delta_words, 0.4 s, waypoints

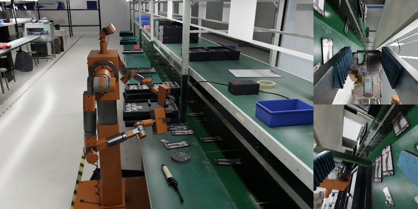R 97 718 1681, 73 16 67, 14 92 -38, 88. L 116 666 1878, 55 11 -83, 9 -99 -7, 40. Camera 899, 0 34 94, 100 0 0

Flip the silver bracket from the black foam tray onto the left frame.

R left 34 up 53 away 132 tipaway 26 ccw 8 tipleft 15 L right 2 down 1 away 2 tipaway 0 close 40
